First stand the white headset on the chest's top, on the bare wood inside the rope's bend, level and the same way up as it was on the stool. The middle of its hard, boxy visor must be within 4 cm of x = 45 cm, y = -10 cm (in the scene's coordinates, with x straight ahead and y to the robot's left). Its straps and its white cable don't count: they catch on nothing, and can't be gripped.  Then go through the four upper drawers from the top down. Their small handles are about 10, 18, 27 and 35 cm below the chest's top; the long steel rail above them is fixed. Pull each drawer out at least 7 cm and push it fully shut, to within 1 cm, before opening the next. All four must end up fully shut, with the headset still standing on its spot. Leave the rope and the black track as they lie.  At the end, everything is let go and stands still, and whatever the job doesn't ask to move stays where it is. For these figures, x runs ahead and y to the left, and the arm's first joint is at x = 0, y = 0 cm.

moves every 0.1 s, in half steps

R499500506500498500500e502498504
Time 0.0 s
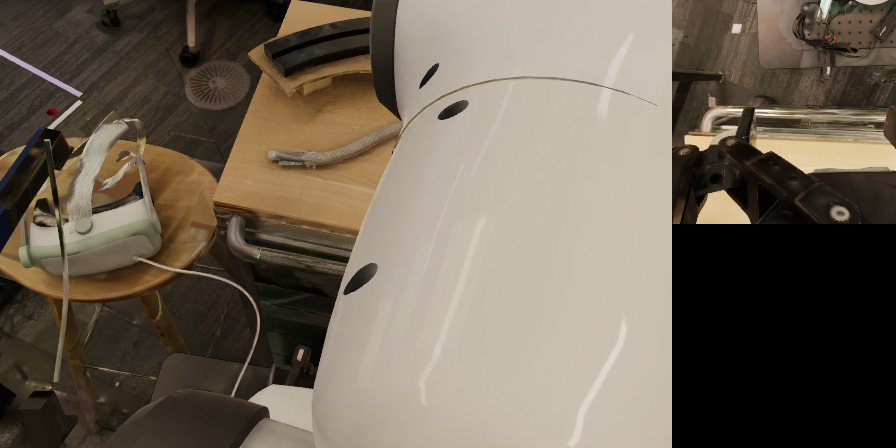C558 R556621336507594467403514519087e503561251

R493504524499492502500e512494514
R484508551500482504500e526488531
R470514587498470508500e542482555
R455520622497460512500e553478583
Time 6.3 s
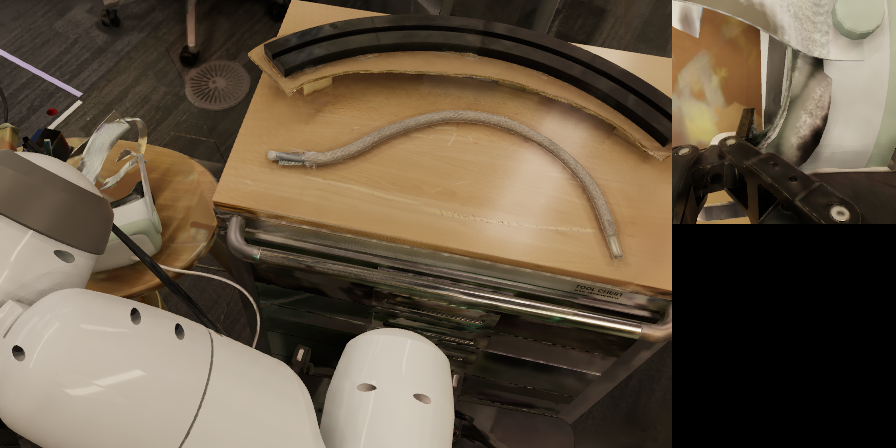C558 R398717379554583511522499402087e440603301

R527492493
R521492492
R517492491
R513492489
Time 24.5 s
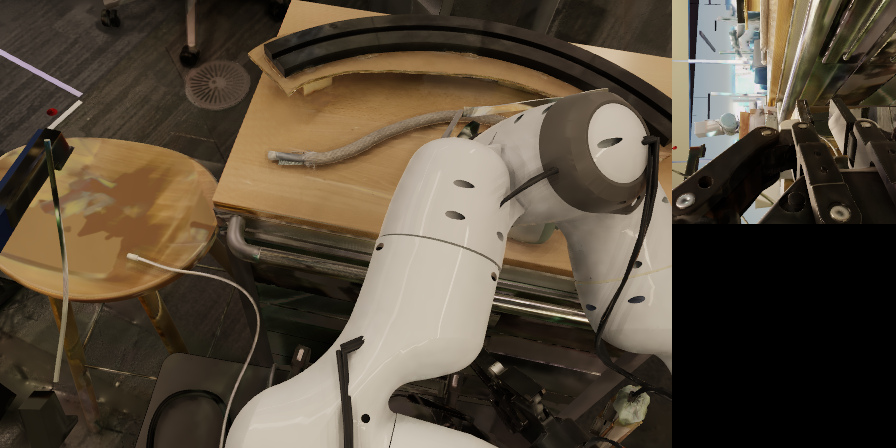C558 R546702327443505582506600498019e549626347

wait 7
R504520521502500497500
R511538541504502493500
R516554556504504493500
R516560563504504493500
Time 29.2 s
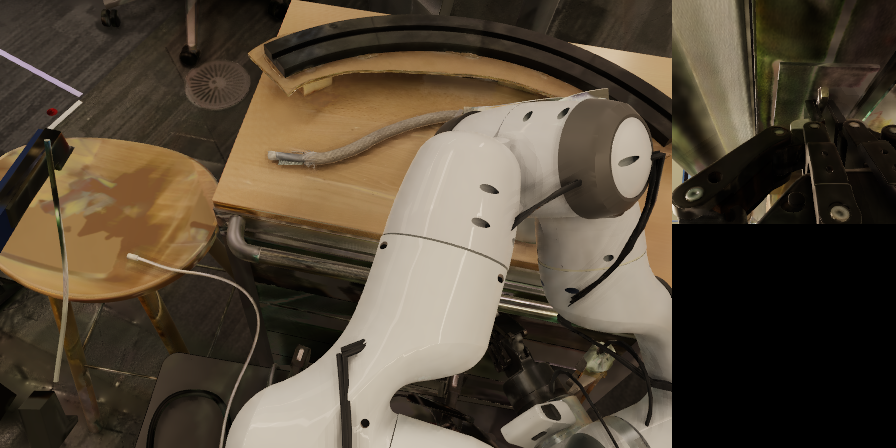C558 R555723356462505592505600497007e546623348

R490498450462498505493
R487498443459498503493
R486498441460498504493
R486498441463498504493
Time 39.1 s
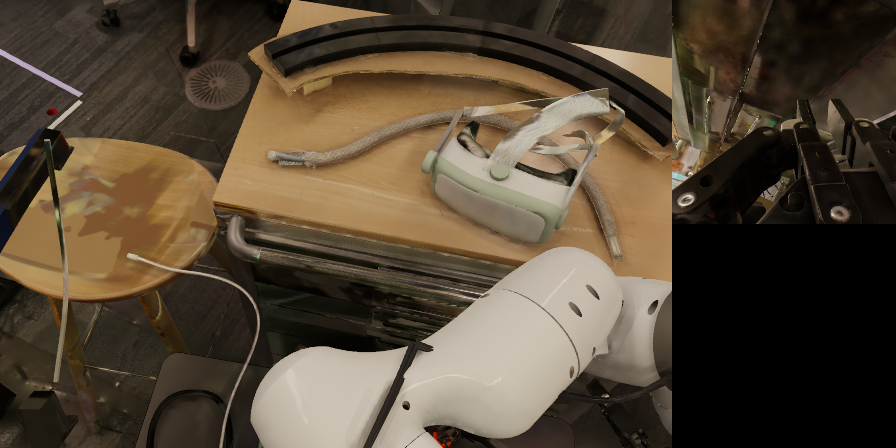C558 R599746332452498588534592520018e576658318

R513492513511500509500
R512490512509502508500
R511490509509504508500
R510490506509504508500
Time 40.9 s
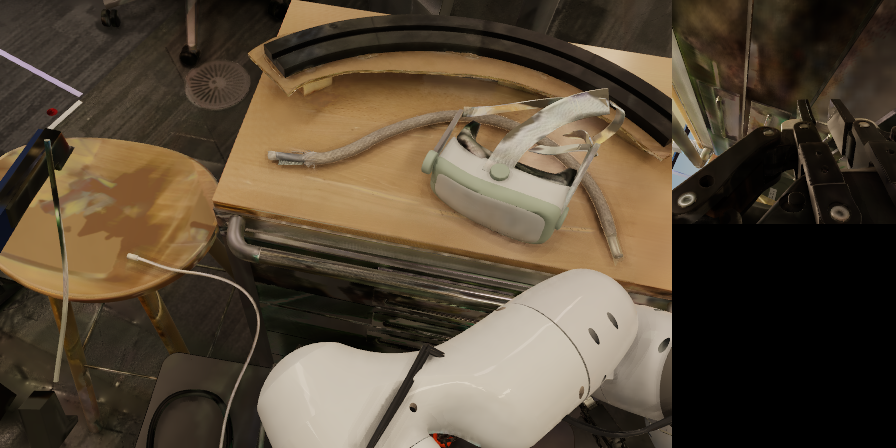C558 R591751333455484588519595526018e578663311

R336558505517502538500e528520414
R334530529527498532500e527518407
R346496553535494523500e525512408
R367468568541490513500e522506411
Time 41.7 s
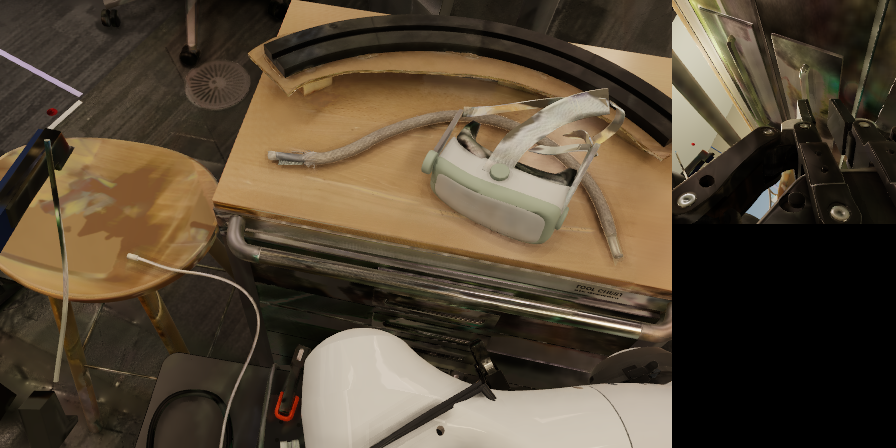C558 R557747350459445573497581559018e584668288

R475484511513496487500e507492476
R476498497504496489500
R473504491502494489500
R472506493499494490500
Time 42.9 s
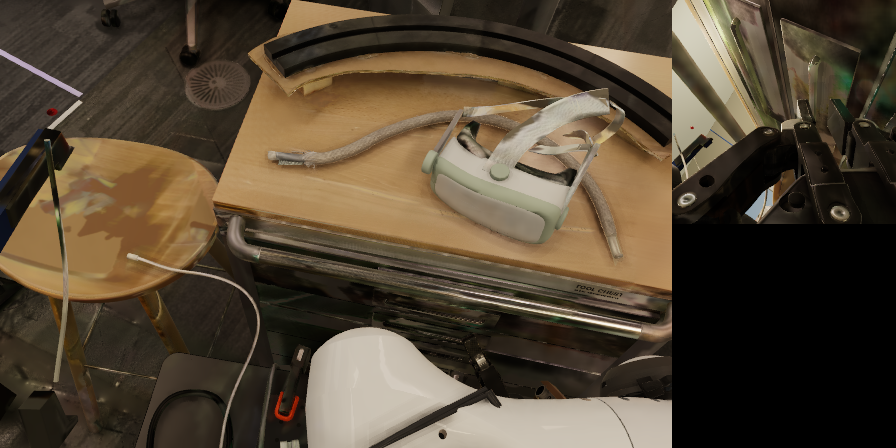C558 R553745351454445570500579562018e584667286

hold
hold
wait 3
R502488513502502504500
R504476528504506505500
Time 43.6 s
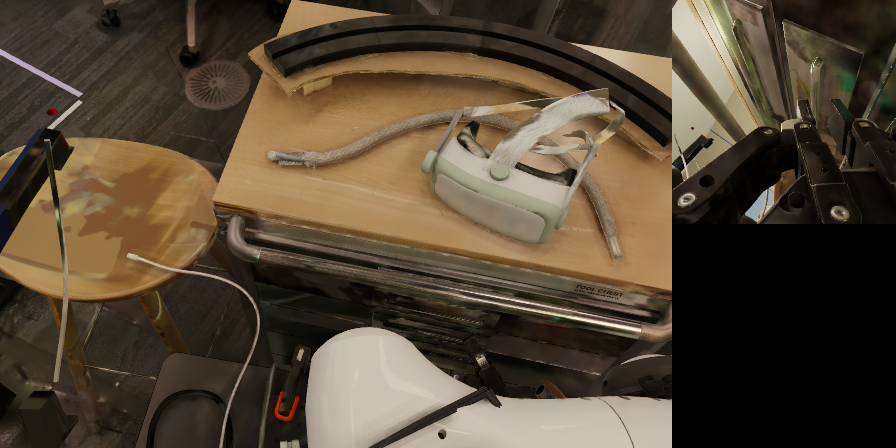C558 R553745351454445570500579562018e585666286

R504470533504506505500
R508472533502506504500
R512482523501506503500
R513490517498506503500
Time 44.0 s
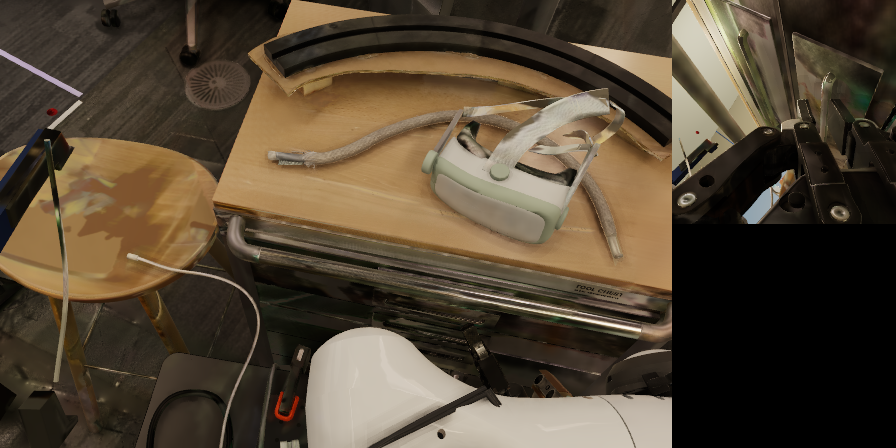C558 R553741354455443568499577564018e585665286

R511496513498506503500
R511498513498506503500
R511498513498506503500
R512498512498506503500
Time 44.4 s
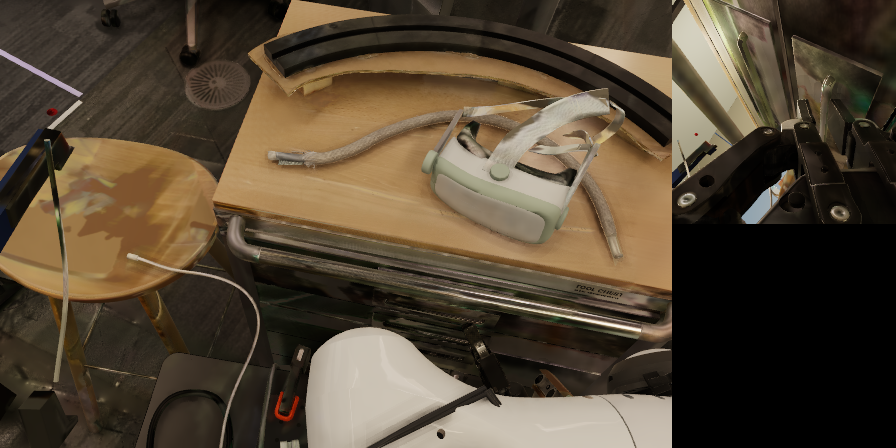C558 R553741354456443569499577563018e585664286

R510498511
R506498506
R502500504
R502500504
R502500504
R502500504
R502500504
R502500504
R502500504
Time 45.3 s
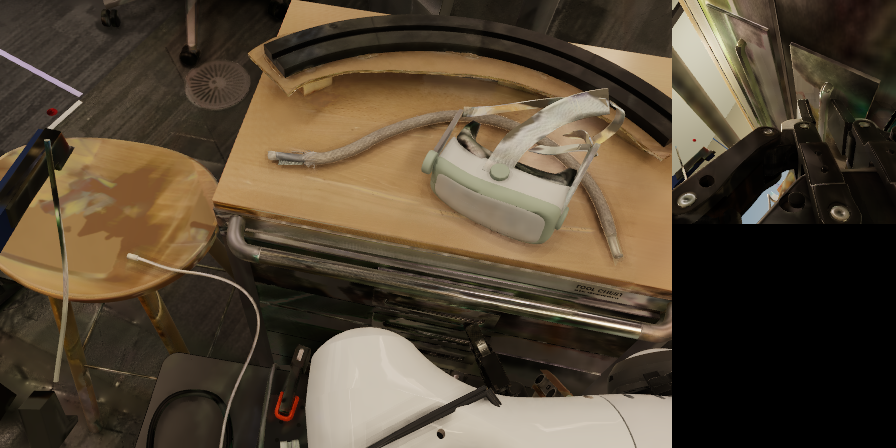C558 R554741355457443570500578563018e585664286

R502500504
R502500504
R502500504
R502504504500500500482
R501506505500500500482
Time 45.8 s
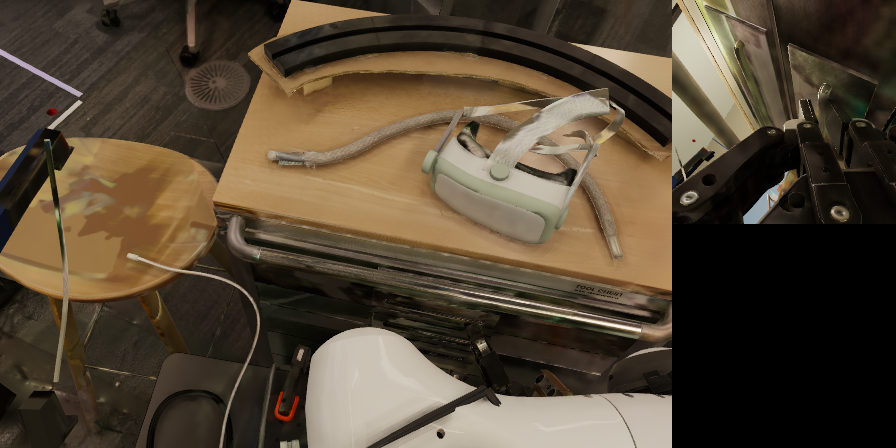C558 R554741355457444571500578562011e585664287

R501504503500500500485
R499500497503500499492
R494500478504500500492
R491500460507500500492
R487500436510500499492
R481500419510500499492
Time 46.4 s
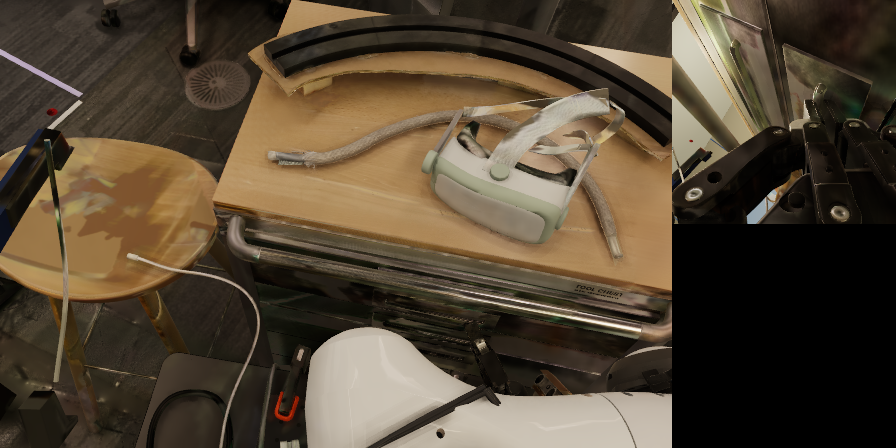C558 R554742355457444571500578562008e585664287

R479500406513498498492
R478500403513498498492
R482500417513498498492
R484500425512498500492
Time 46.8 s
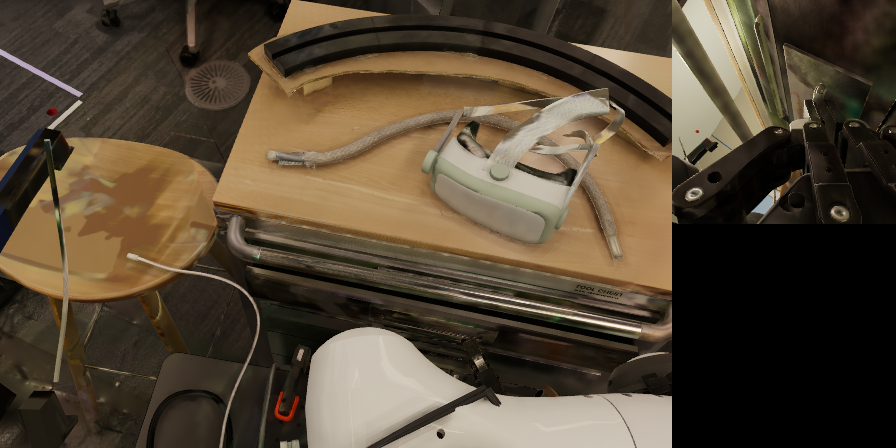C558 R552742348456444570501578563008e585664285

R485500431512500500492
R486500434512500500492
R486500434512500500492e492526474
R486500434513500501492
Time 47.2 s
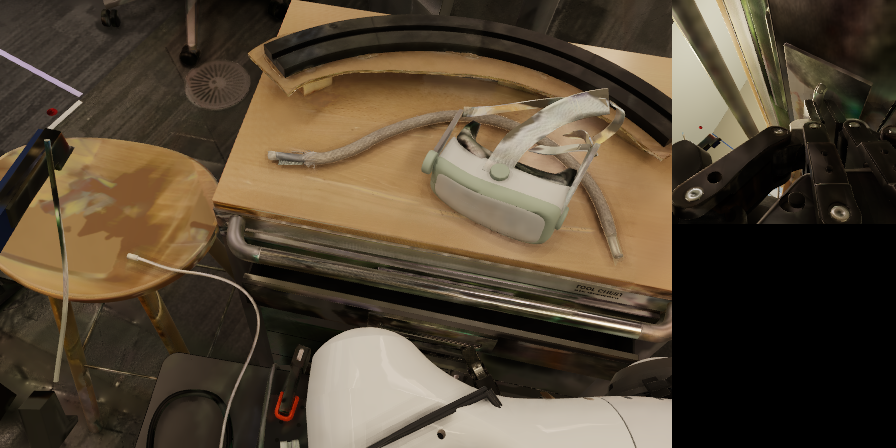C558 R552742345456443570501577564008e585664284

R486500434513500501492
R485500435513498501492
R486500441512498500492
R488500446512498500492
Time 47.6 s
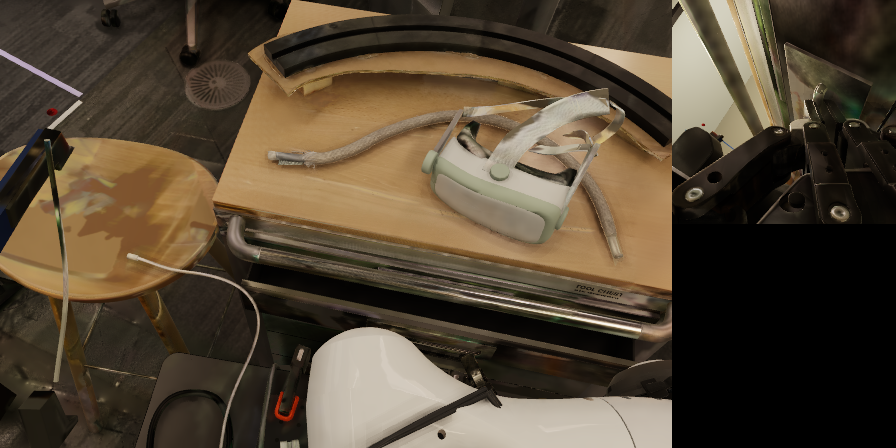C558 R551742342457443570501577564008e585665284

R489500452512498500492
R490500454512498500492
R490500454512498500492
R490500454512498500492
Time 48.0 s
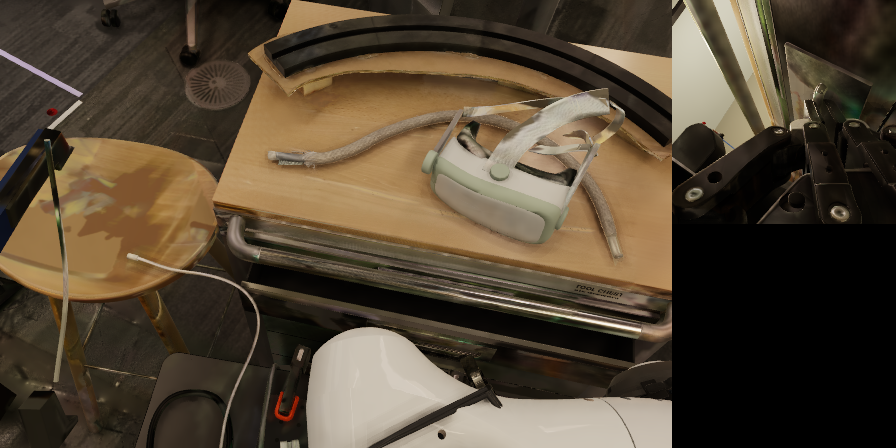C558 R551742341456442569502576565008e585665283

R491500457511498502492
R493500465508498502492
R495500481
R499500495
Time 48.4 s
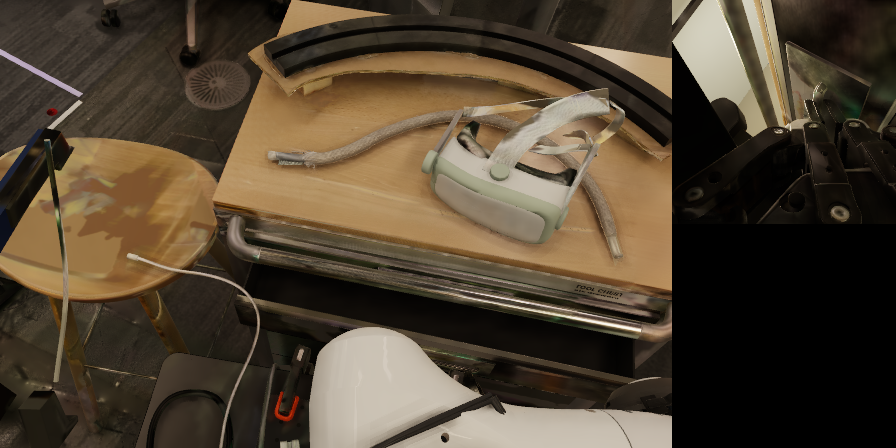C558 R549742336457439566501573568008e584668280

R501500505
R503500511
R503500511
R503500511
R503500511
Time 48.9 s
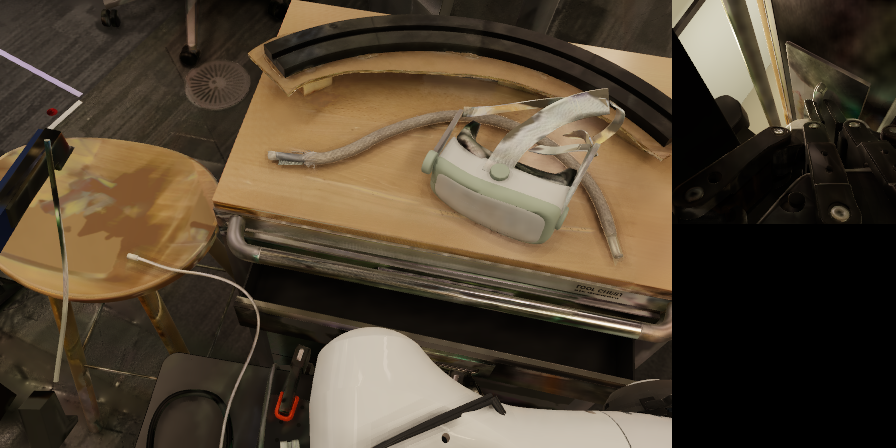C558 R549742335457438566501573569008e584669280

R503500511
R503500511
R503500511
R502500508
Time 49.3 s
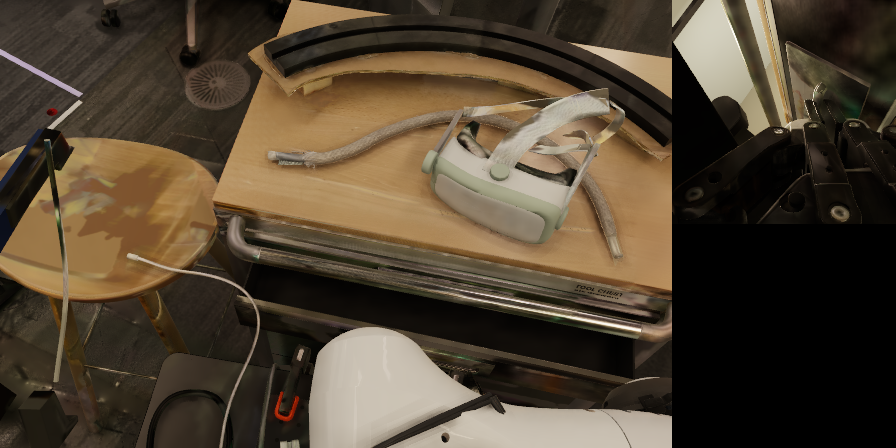C558 R549742336456439565501573569008e584668281

R502500508
R509500536495500501492
R514500559492500502492
R516500567492502502492
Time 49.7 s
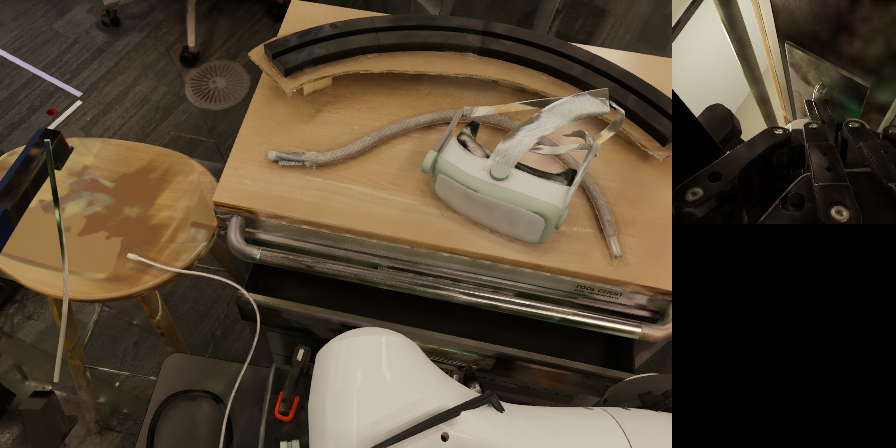C558 R550742339456439566500573568008e584668282

R517500573490502501492
R516500567490502501492
R513500557490502501492
R510500546490502501492
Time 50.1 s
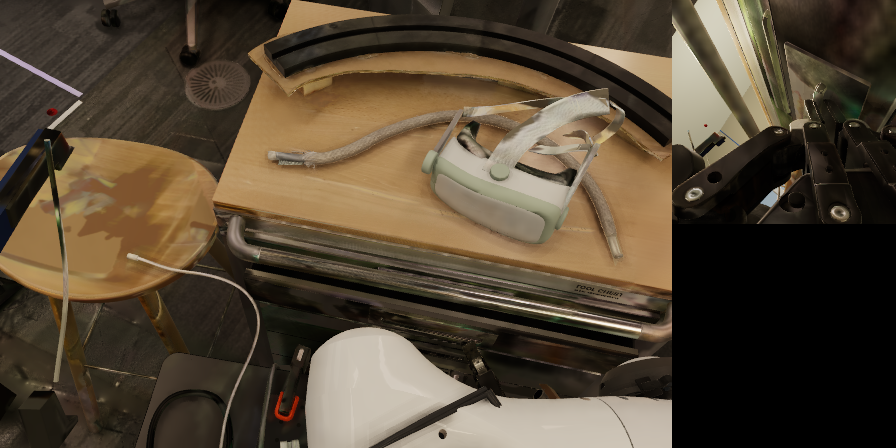C558 R552742348456440567500575566008e584667286

R508500537492502502492
R506500529492502502492
R506500525489504503492
R505498524486504504492
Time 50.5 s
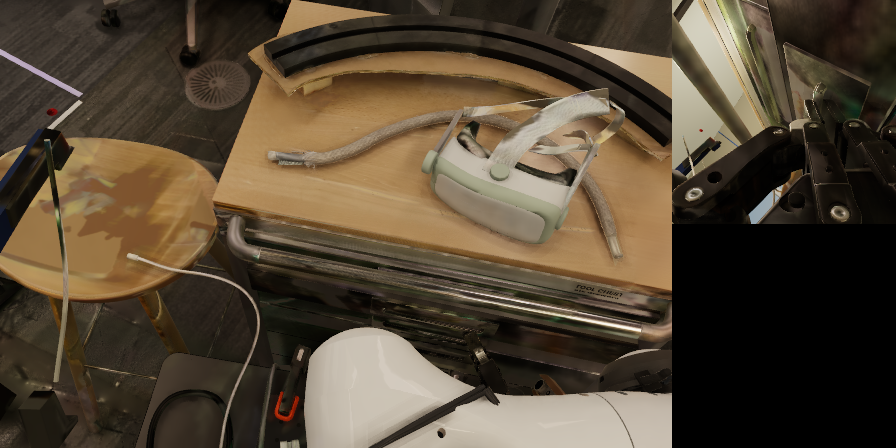C558 R553742352456441568499576565008e584666287

R505498526481504505492
R505498526479504504492
R506498522482504503492
R502498515486504501492
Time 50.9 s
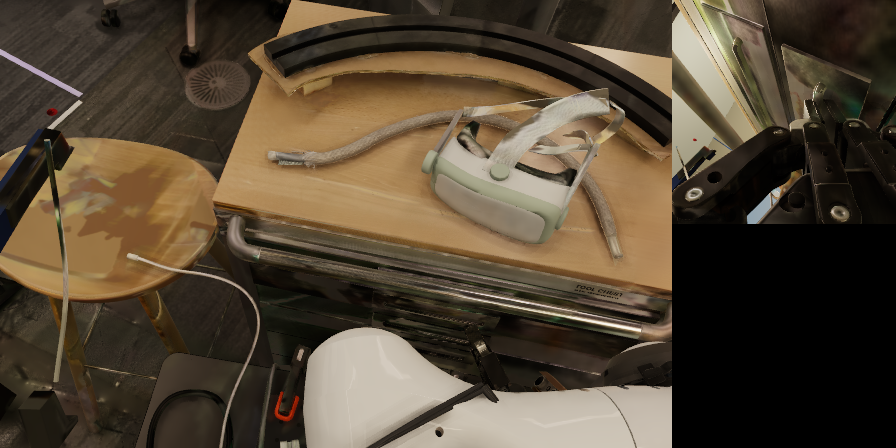C558 R554742355456445571498579561008e585664288

R501500510490504501492
R501498505492504502492
R500498504492504502492
R500498504493504500492
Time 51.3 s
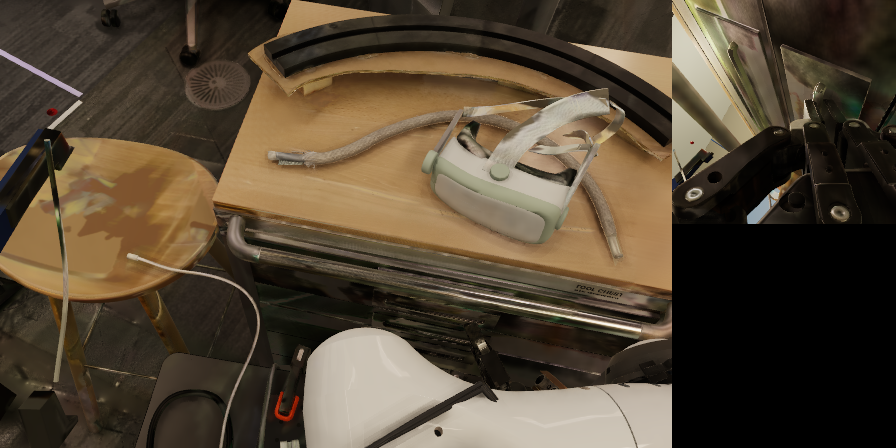C558 R554742355457446572498581559008e586662289

R501500503495504501492
hold
R499502497
R500506493497502501492
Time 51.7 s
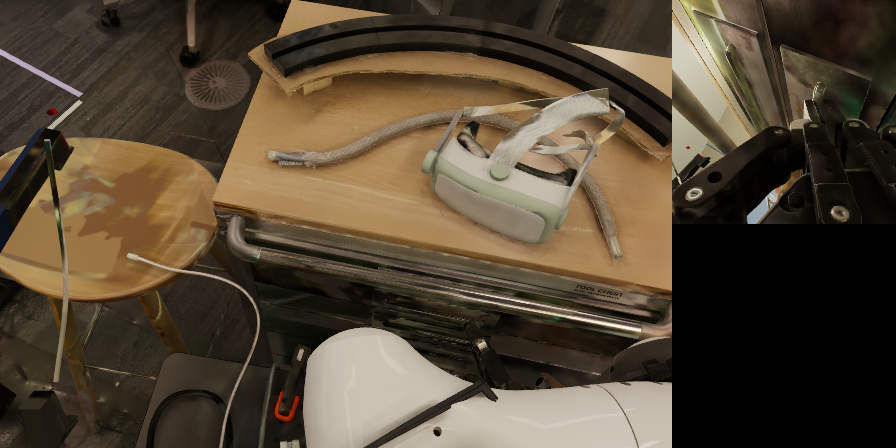C558 R554742355458447574498582557008e586661289

R498508492497500501520
R497510489496500500520
R498510485496500500519
R496510484497500498511
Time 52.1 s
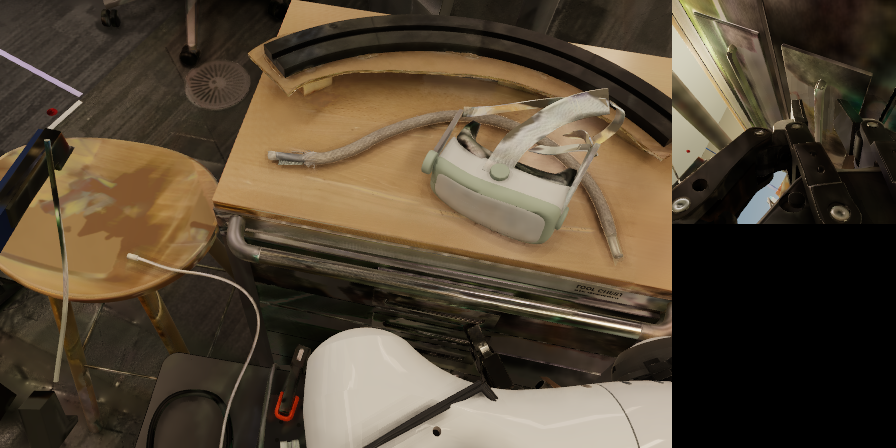C558 R554742355459449575497583555027e586660288

R493514477
R491518469
R487542460488496493493
R485566454477492488493
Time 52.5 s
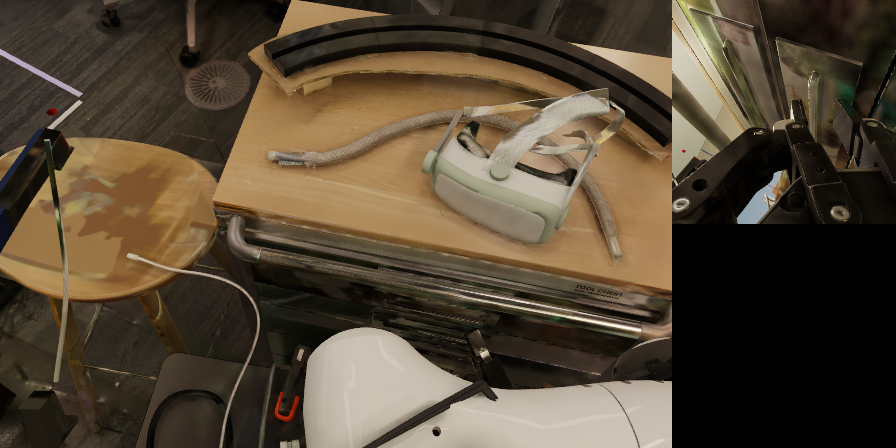C558 R554745352458453578498586551023e587660288

R486580461473490486495
R487578471476488486500
R487570483480488486500
R486562489484488488500
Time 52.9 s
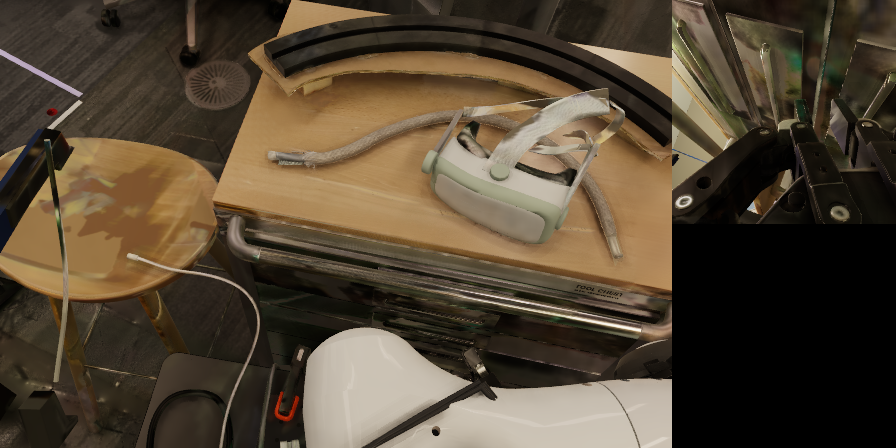C558 R554755349454466582501592538021e587659288

R485546494490488489500
R486540496492488490500
R489538498492488490500
R491536499491490492500
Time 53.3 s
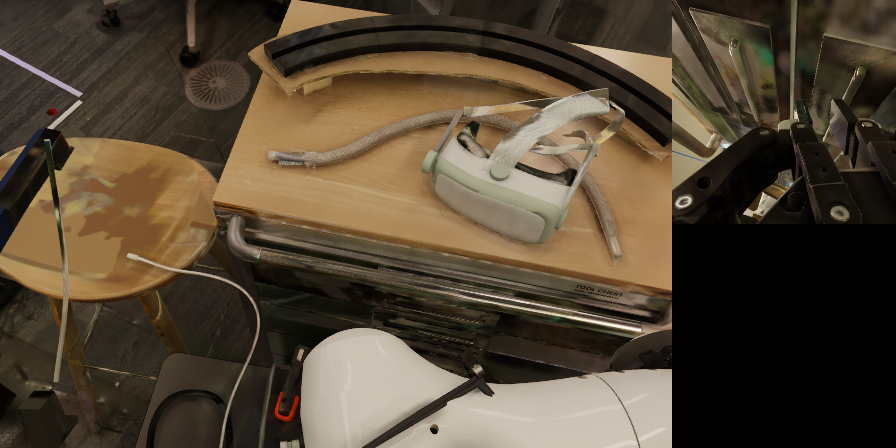C558 R554759350451473583502595532021e586658290

R491534499491490492500
R489532498492490490500
R488530497492490490500
R488528497492490490500
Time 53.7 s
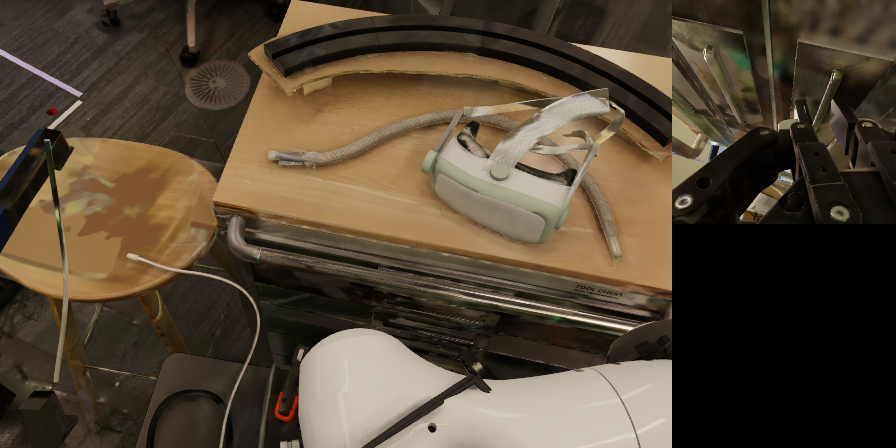C558 R555763352449479583504596527021e586657292

R487522495495490492500
R486516492499492495500
R486512489500494496500
R485512486502494497500
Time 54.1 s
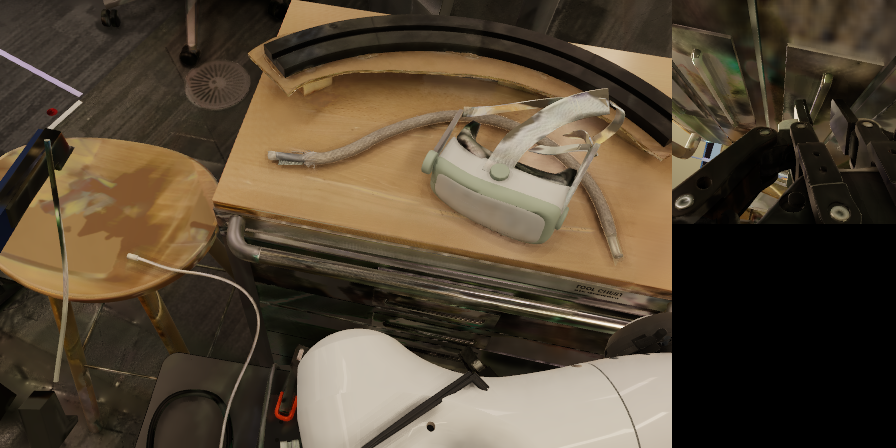C558 R555764352447481583505597525021e586657294

R485512486502494497500
R485510486502494497500
R486510489502494497500
R486508492504496498500
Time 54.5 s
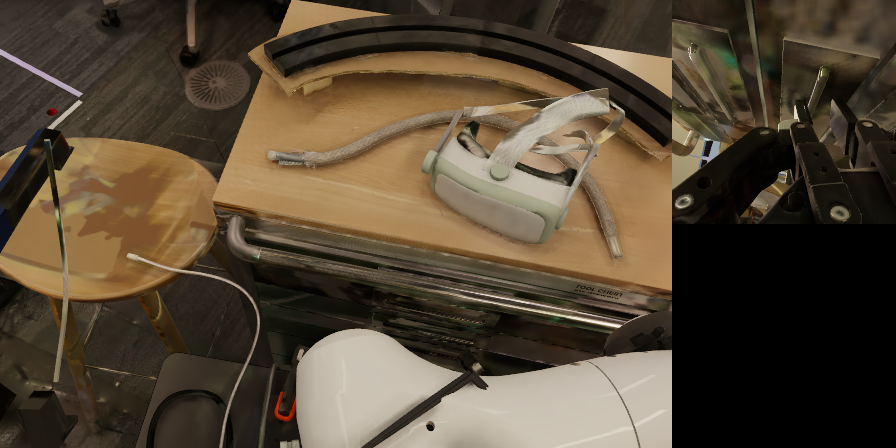C558 R554765351446482583505597524021e586657294

R488506493
R490504494
R494502494
R499502495
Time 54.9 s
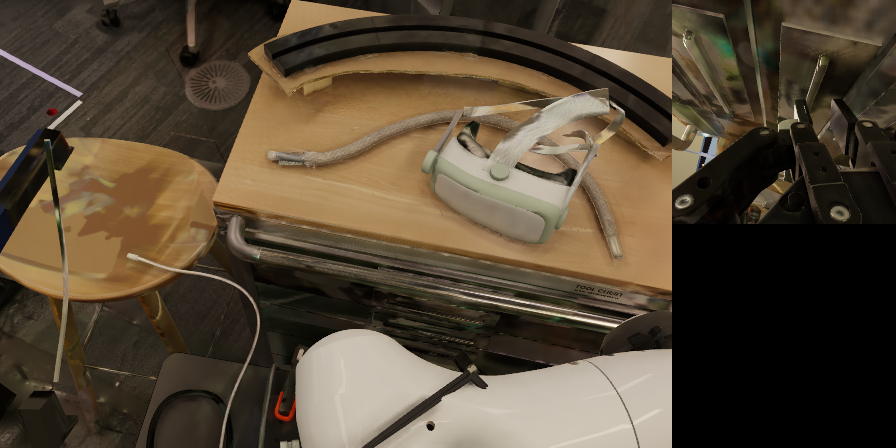C558 R553765351446482582506597525021e586657295

hold
R505498499
R504496500
R504494500
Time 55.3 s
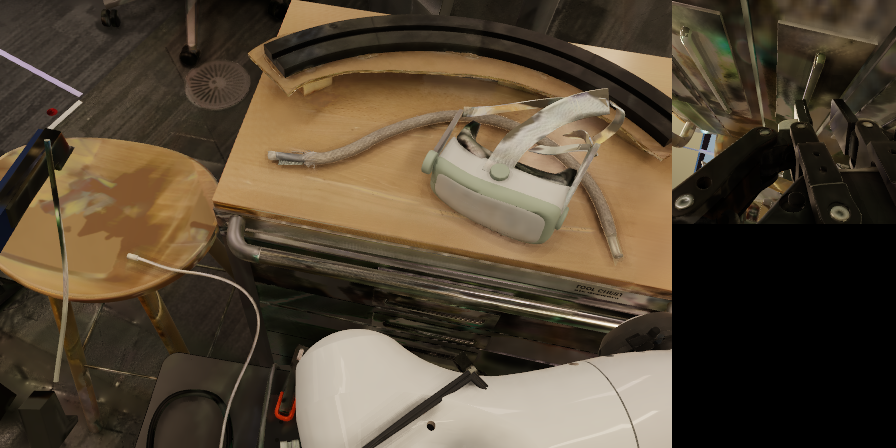C558 R553766351445482581506597525021e586658295

R503494499
R503496499
R501496498
R503498499
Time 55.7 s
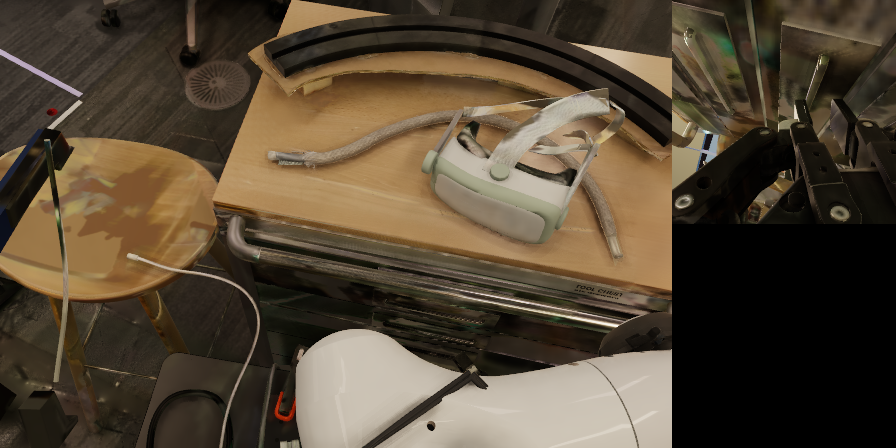C558 R553765351445481581506596526021e586658295

hold
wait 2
R501498510
R501496517
R503496523
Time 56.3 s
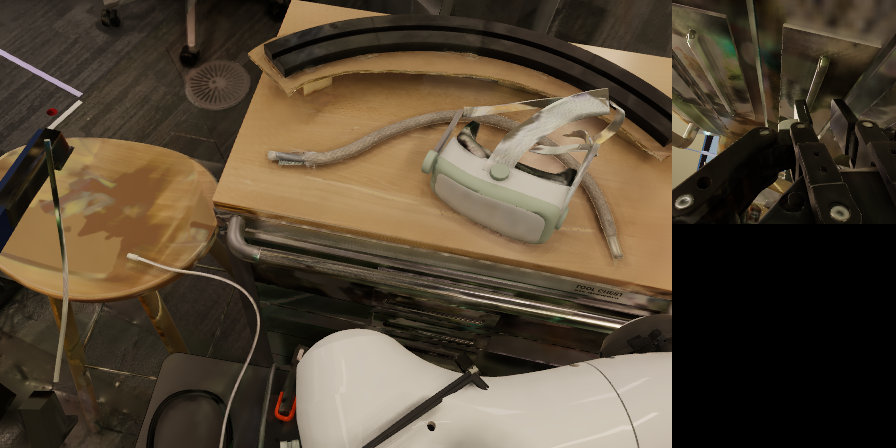C558 R553765351445481582506596526021e586658294

R505494526
R504496525
R505496526
R505496526
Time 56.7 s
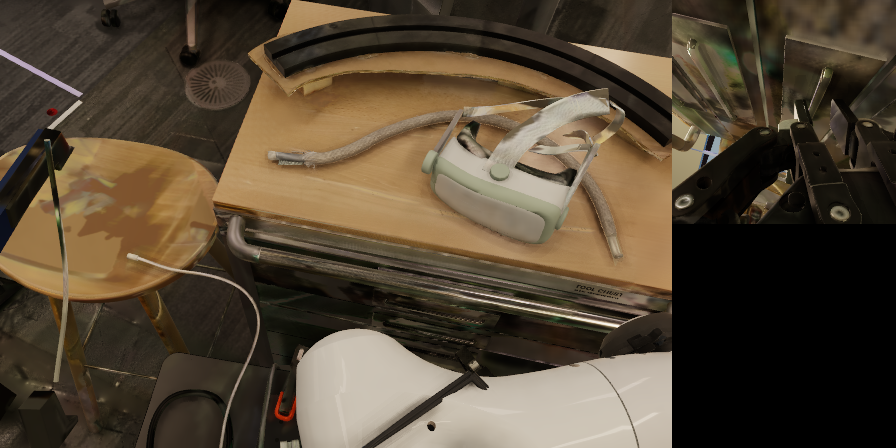C558 R554764353445480581506596528021e586658294

R505496524
R504498521
R503500518
R504500516
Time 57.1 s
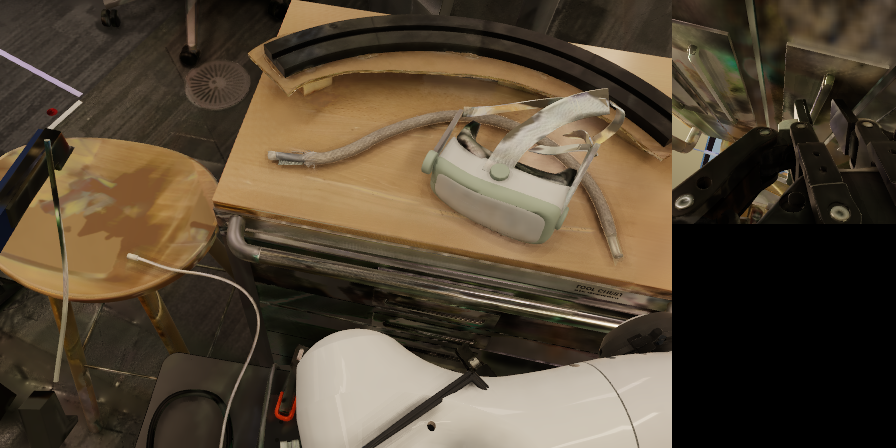C558 R554764354445479581505596528021e586658295

R504500516
R502500515
R504502514
R503502511
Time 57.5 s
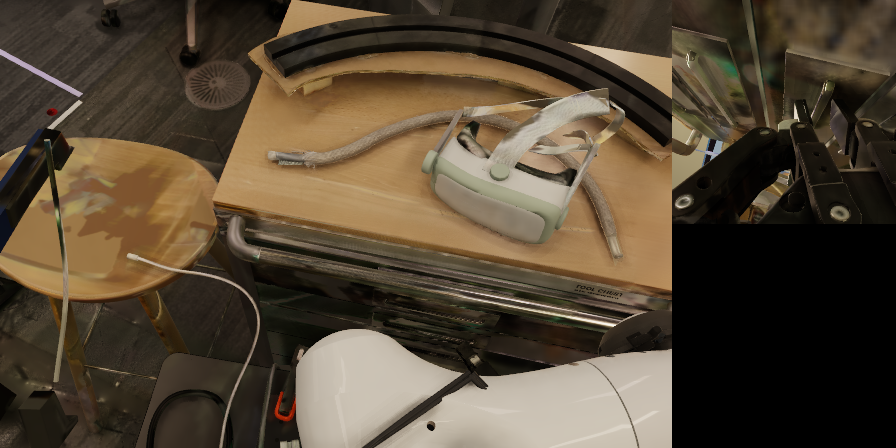C558 R554764355445479581505596528021e586658295

R502502508
R500504504
hold
hold
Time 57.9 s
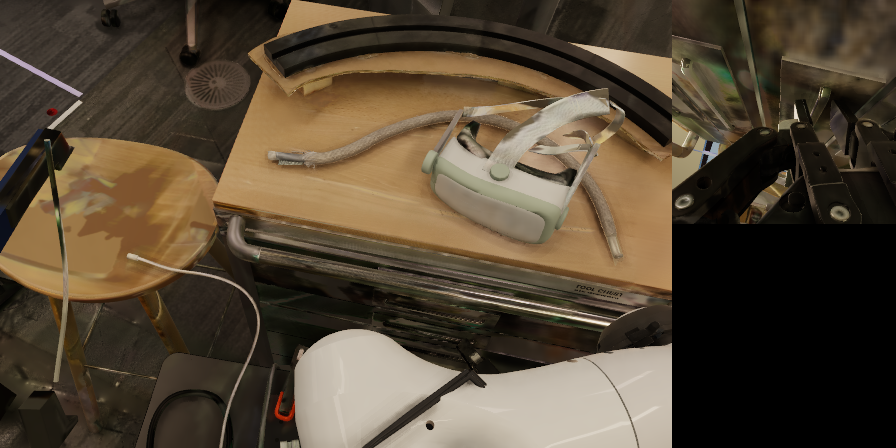C558 R554764356445481581505596526021e586657296

R499500502498500499479
R501500503500500500479
R500500500500500500482
R500500500500500500492
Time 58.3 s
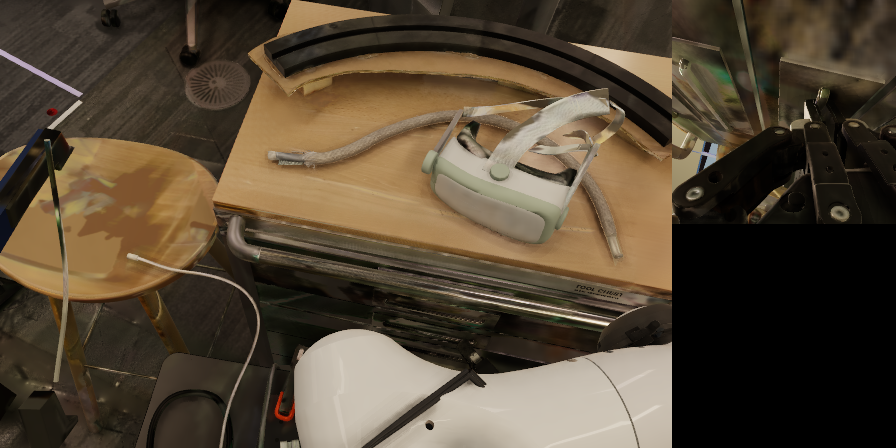C558 R554764356445481582506596526007e586657296

R495500481500500500493
R491500460500500500493
R486500438500500500493
R481500419
R479500411
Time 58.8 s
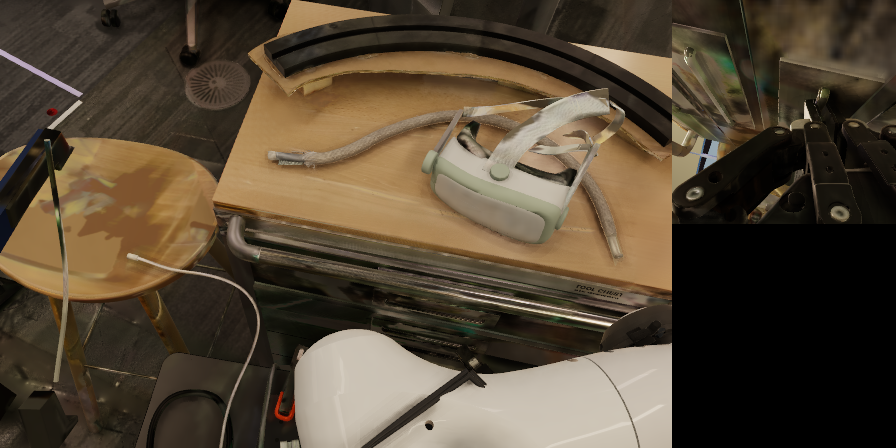C558 R554764352446482582505597524007e586656295

R479500413
R481500419
R483500430
R486500441
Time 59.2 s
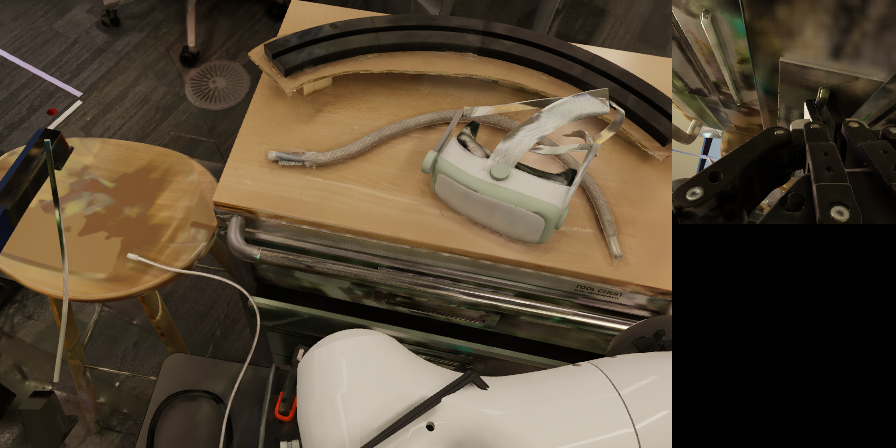C558 R552764345447483583505597524007e587656293

R487500448505496499493
R487500451505496499493e504508465
R487500451505496499493e504508463
R488500449505496499493
